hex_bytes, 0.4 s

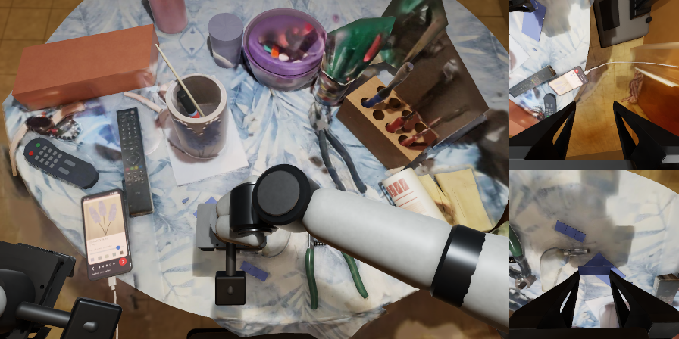R -9 586 97, 0 100 1, -100 0 -1, 48. L -219 445 -7, 0 100 -1, -24 -1 -97, 60. Camera 638, 5 94 35, 100 -5 0

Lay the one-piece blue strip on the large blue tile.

7368418238027FC807851800800800800800800559
